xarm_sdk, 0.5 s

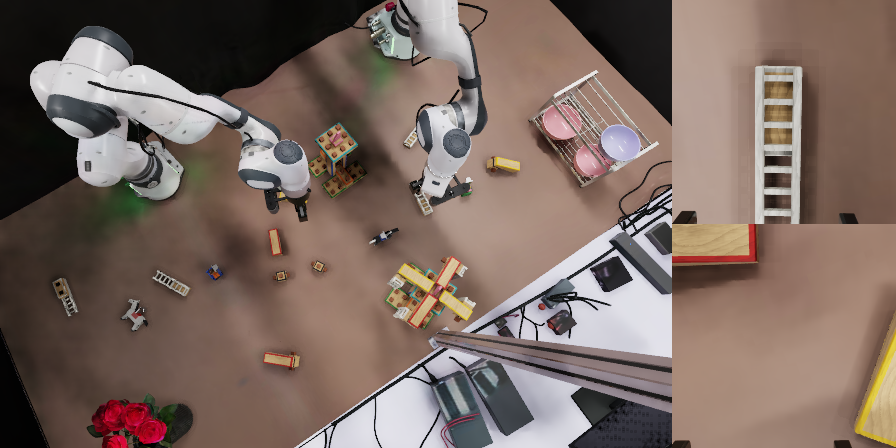R 379 -157 109, 12 -7 -99, -94 32 -13, 66. L 536 231 114, 0 0 -100, -14 -99 0, 66. Camera 724 -233 1329, -19 12 -97, 53 85 0
right.set_servo_cartesian([378.6, -156.8, 109.4, -172.4, -1.6, -109.1])
right.set_gripper_position(636)
left.set_servo_cartesian([536.0, 230.6, 113.8, -179.8, 0.3, -8.1])
left.set_gripper_position(637)

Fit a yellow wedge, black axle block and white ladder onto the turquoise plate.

right.set_servo_cartesian([324.1, -153.5, 115.4, -177.0, 10.3, -122.3])
right.set_gripper_position(639)
left.set_servo_cartesian([534.9, 232.0, 116.9, -179.9, 0.0, -8.6])
left.set_gripper_position(634)
